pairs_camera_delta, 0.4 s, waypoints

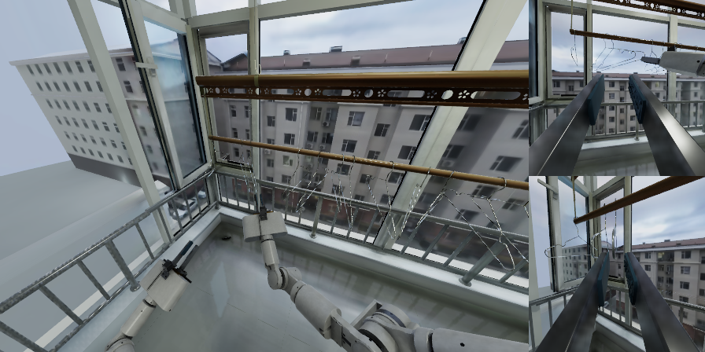R -26 95 740, -19 -74 65, 98 -9 18, 16. L -278 273 649, 49 -72 49, 85 25 -47, 28. Base. Camera 508, 0 -88 -47

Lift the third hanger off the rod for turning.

R: position x=-4 y=-22 z=+11 rotation rx=+0.5 ry=+0.1 rz=+0.0 grip=-1 | L: position x=+0 y=+0 z=+0 grip=+1 | base forward=+0 left=+0 turn_left=+0.0
